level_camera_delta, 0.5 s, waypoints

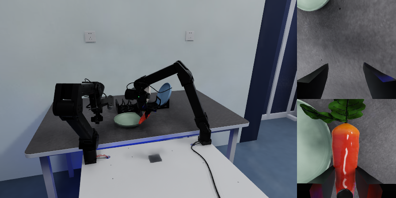R -25 517 1109, 11 94 32, 93 2 -37, 27. L -286 479 1005, -9 89 45, 17 45 -87, 54. Camera 594, 0 34 94, 100 0 0

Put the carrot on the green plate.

R419509564499458497473 L500500500500500500501
